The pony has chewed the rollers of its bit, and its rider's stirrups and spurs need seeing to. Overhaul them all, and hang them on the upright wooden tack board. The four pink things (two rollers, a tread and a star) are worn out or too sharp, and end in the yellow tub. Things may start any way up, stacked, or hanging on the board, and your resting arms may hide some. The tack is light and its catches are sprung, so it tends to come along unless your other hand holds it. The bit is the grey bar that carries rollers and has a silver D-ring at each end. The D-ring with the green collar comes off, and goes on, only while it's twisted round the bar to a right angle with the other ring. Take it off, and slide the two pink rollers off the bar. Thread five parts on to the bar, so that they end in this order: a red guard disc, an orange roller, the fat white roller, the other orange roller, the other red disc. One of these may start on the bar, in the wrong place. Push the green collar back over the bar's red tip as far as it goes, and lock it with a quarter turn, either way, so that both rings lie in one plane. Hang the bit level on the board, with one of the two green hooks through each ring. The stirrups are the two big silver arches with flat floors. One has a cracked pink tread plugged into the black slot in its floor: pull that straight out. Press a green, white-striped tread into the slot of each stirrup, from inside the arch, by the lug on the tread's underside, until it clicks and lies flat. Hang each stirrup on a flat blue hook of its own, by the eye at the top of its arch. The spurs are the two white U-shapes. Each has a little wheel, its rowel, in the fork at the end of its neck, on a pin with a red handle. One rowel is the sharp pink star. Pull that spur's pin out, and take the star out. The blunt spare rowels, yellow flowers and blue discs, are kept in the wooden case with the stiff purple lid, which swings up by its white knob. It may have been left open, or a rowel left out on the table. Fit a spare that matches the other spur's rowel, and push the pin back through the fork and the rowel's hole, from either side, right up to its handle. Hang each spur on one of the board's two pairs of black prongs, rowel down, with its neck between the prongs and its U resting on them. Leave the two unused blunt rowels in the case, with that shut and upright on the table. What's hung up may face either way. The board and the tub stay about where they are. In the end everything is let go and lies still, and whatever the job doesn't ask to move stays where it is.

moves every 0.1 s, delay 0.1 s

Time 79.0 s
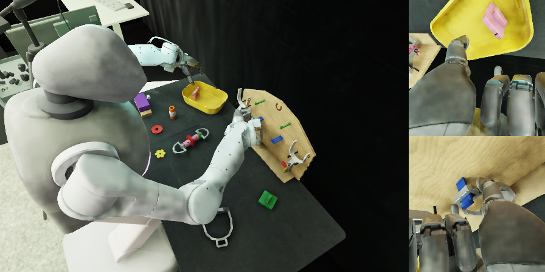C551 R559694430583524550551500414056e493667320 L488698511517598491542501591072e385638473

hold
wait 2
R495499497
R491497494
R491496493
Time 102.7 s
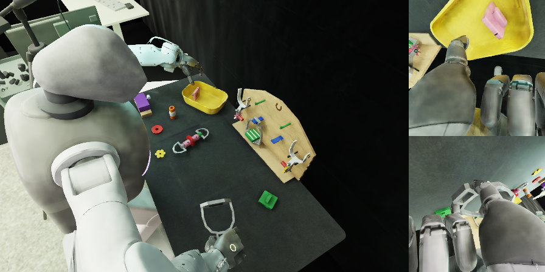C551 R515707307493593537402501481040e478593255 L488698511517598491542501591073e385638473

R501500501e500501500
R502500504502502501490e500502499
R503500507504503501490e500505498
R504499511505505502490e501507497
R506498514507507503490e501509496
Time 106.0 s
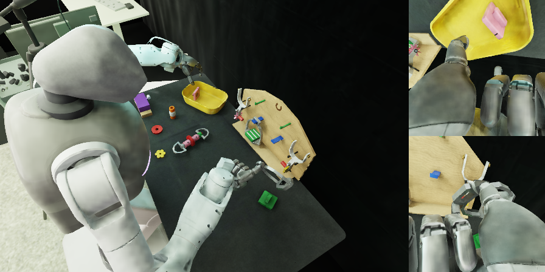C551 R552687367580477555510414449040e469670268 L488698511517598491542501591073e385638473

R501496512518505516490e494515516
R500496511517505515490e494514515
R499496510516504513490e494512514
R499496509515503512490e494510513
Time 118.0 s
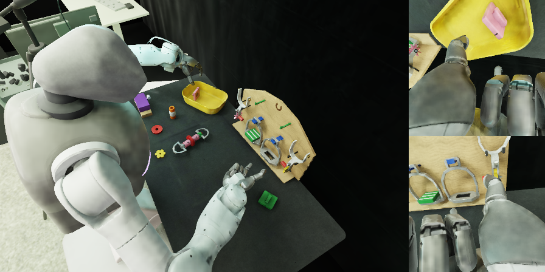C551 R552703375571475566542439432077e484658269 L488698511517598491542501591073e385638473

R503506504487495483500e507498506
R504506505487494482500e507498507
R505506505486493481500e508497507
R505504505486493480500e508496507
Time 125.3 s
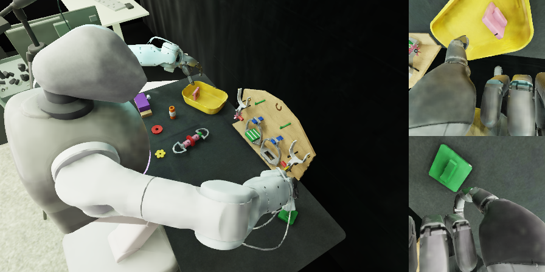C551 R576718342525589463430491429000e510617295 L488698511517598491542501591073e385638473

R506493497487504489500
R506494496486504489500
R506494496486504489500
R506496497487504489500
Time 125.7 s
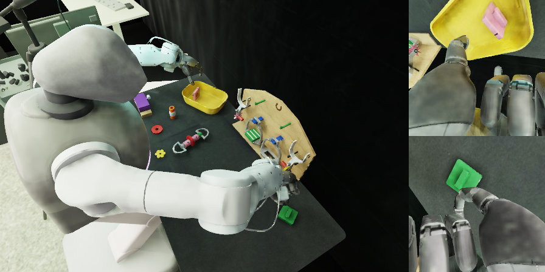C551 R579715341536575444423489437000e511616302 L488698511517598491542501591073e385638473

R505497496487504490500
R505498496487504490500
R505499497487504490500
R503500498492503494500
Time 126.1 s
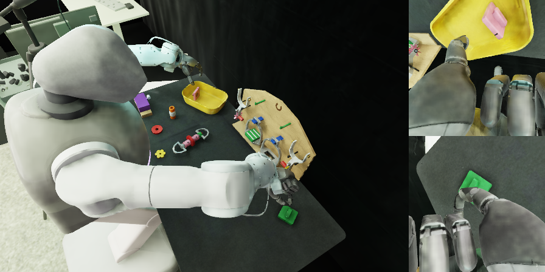C551 R581714339542555428418490444000e512619310 L488698511517598491542501591073e385638473

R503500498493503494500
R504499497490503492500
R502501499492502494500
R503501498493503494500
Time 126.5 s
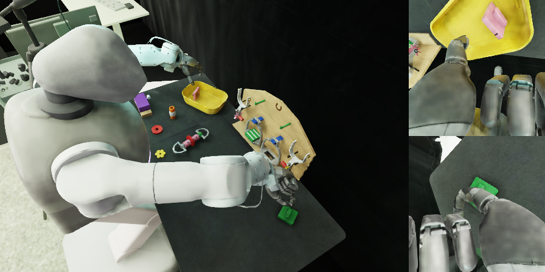C551 R583714338544541420415492449000e511624317 L488698511517598491542501591073e385638473

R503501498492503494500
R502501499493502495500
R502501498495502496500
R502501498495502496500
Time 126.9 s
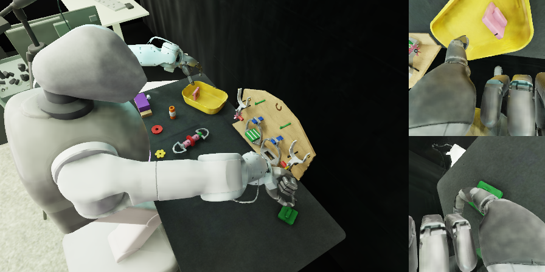C551 R584714337543529415412494453000e510629323 L488698511517598491542501591073e385638473

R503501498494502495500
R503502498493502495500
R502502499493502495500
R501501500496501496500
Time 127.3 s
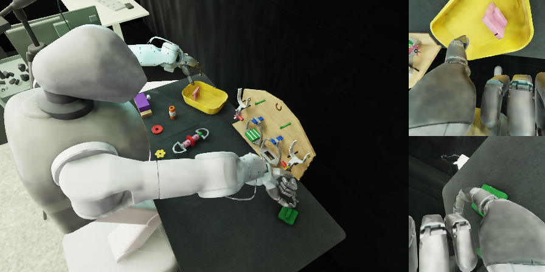C551 R585714336543519412410496456000e508635327 L488698511517598491542501591073e385638473

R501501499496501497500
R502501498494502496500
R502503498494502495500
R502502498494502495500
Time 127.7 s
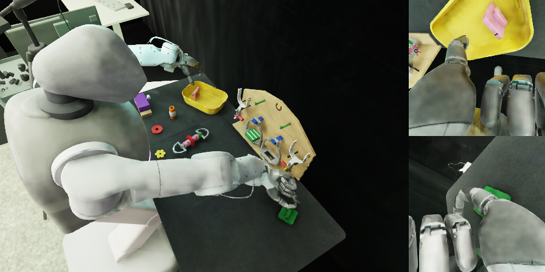C551 R586715336541508409409499459000e505641331 L488698511517598491542501591073e385638473

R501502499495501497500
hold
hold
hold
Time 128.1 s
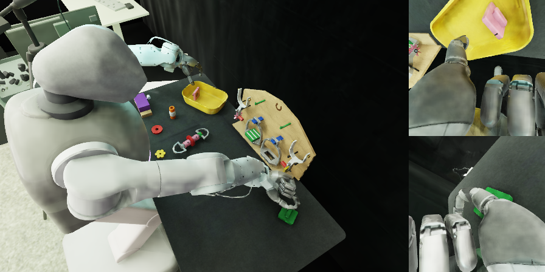C551 R587716335540502408408500460000e502647334 L488698511517598491542501591073e385638473

hold
R500500500506498504514
R499501499512495509509
R501499498513495510511
R500500498513495511508
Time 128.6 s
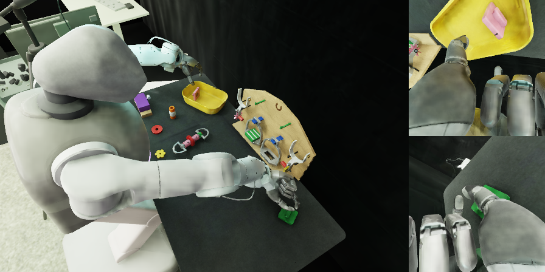C551 R586716335544516411411496455009e507638328 L488698511517598491542501591073e385638473

R500500499514494511512
R500499498514494510509
R500500498513494510513
R500500498513494510510
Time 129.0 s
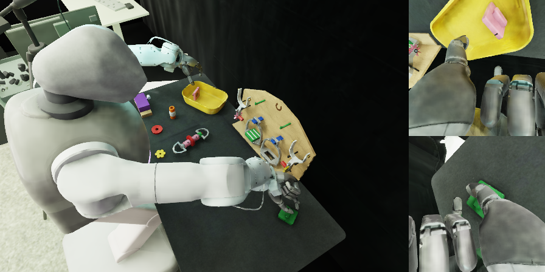C551 R586717335547541422416492446023e511626317 L488698511517598491542501591073e385638473

R500500498513495511512
R500500498513495511509
R500501499513494510513e499493473
R499501498513494510510e498496474
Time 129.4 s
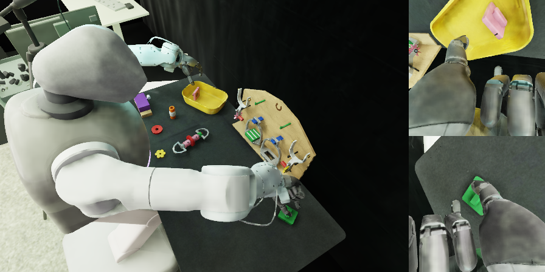C551 R586717334544563436423490437039e512619306 L488698511517598491542501591073e385638473

R499502498514494511512
R500502499514494511509
R500502498513495510513
R500502499513495510510
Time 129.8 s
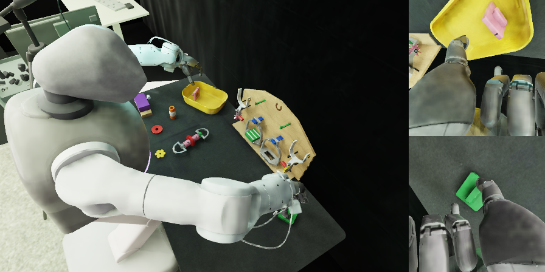C551 R585718334537581455431492428055e510619297 L488698511517598491542501591073e385638473

R499503499513494511513
R499503499514494511509
R499503499514495510512
R499503498513495510509
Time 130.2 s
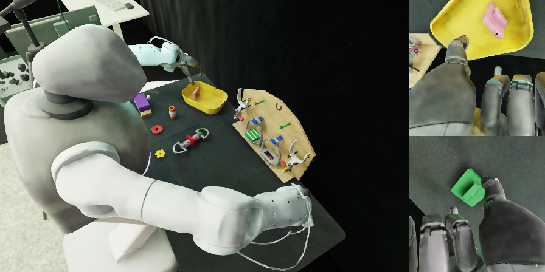C551 R585719334526594477439497421071e510622293 L488698511517598491542501591073e385638473

R500502499507497506505
hold
hold
hold
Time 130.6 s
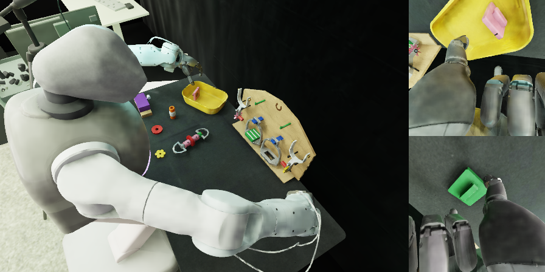C551 R585720333519597486442500419077e509626293 L488698511517598491542501591073e385638473

hold
R500501500
R500503500
R500504500
R501504500
hold
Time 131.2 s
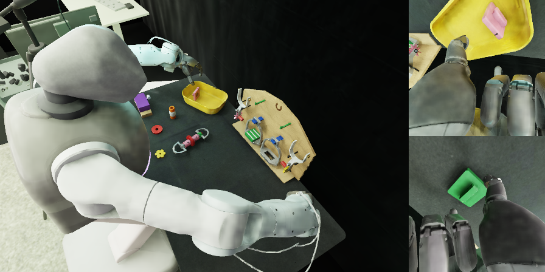C551 R585721333519597486442500419077e509627294 L488698511517598491542501591073e385638473

R500502500
R500503500
R500503500500501500500
R501503500
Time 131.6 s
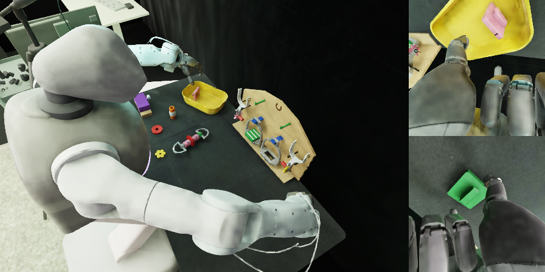C551 R585723333519597486442500419077e509628294 L488698511517598491542501591073e385638473

R501502500
R500502500
R501503500
R501504500
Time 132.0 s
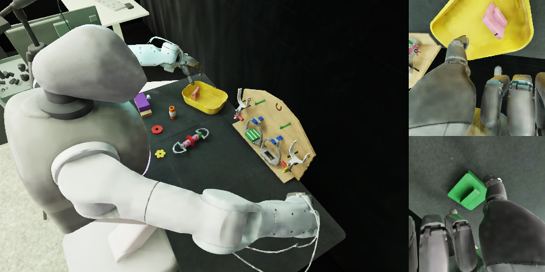C551 R585724333519597485441500419077e509629295 L488698511517598491542501591073e385638473

R500504500
R500502500
R501502500
R501503500
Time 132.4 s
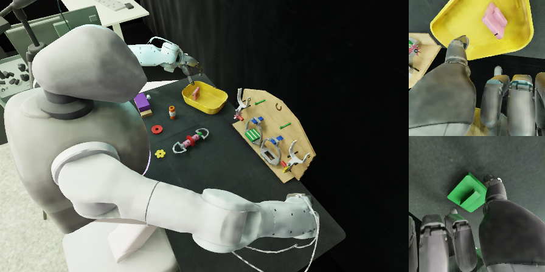C551 R586725333519597485441500419078e509630296 L488698511517598491542501591073e385638473

R500504500
R500503500
hold
R500501500
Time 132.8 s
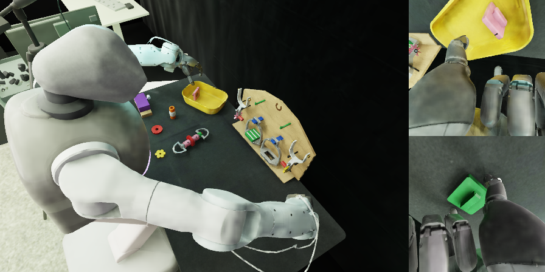C551 R586726332519597485441500419078e509631297 L488698511517598491542501591073e385638473

R500502500
hold
R500501501
R500501501
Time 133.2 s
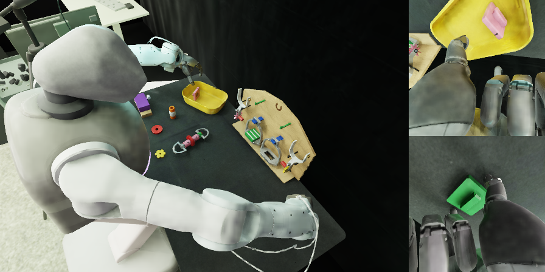C551 R586727332519597485441500419078e509632297 L488698511517598491542501591073e385638473

R500502500
hold
R500501500
R500502500
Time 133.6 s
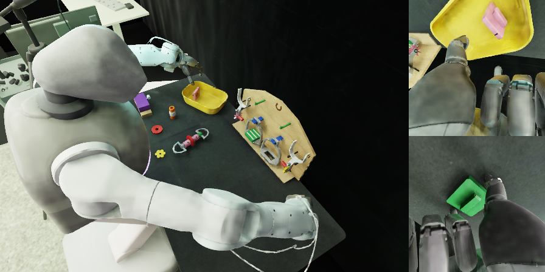C551 R586728332519597486441500419078e509632297 L488698511517598491542501591073e385638473

R500500500
hold
hold
hold
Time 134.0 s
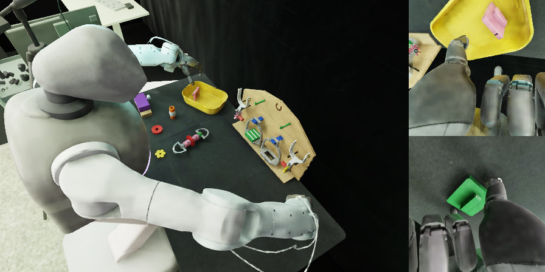C551 R586727332519597486441500419078e509632297 L488698511517598491542501591073e385638473

R500501500500500500460
R500501500500500500460
R500500500500500500460
R500500500500500500460
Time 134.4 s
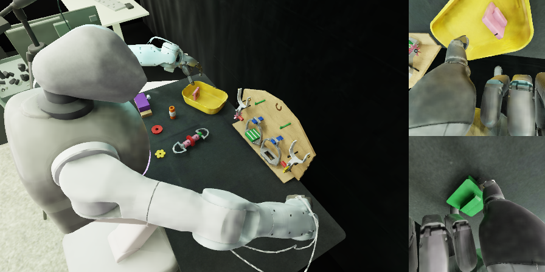C551 R586728332519597486441500419057e509633297 L488698511517598491542501591073e385638473

R500500500500500500460
hold
R500499500
hold
hold
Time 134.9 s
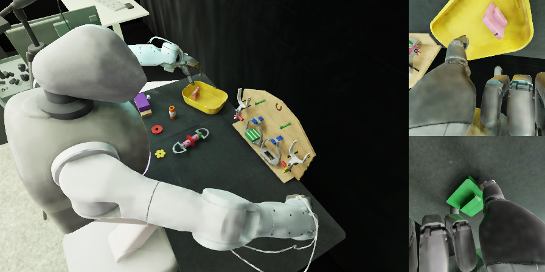C551 R586728333519597486441500419057e509632297 L488698511517598491542501591073e385638473

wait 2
R500500499500508500490
R499500499500515500490
R499499500500517500490
R499499500500517500490
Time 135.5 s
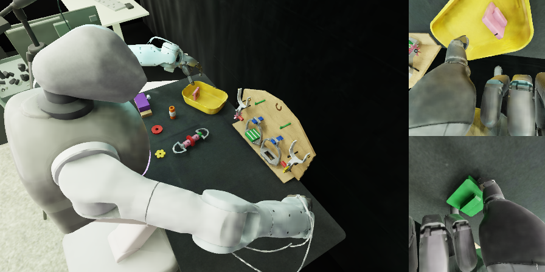C551 R586728332517597483429500429057e509630295 L488698511517598491542501591073e385638473

R499500500500517500490
R499500499500517500490
R499500500501517500490
R499500500501517500490
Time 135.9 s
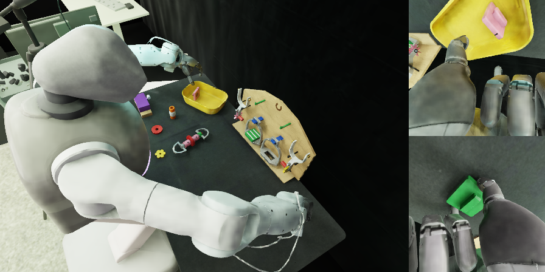C551 R585728332512597479413500450057e509629294 L488698511517598491542501591073e385638473

R499500500500517500490
R499500500500517500490
R498500501500509500514
hold
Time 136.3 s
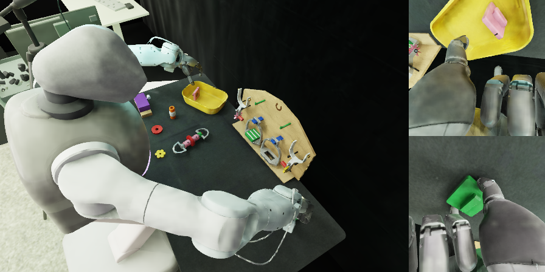C551 R585728332507597477404500472057e509629293 L488698511517598491542501591073e385638473

R500500500500500500521
R500500500500500500513
R500500500500500501506
hold
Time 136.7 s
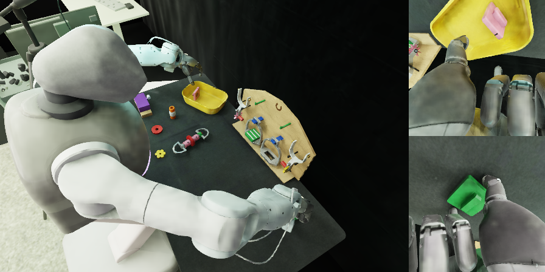C551 R585727332507597477404500473075e509629293 L488698511517598491542501591073e385638473

hold
hold
R500500500505500501500
R500499500510500503500
R501499498511500503500
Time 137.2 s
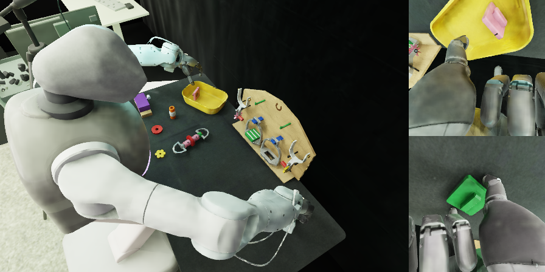C551 R585727332505598480404500473075e509629293 L488698511517598491542501591073e385638473

R501499499511500502500
R500498499511501503500
R500498499511501503500
R501499499511500503500
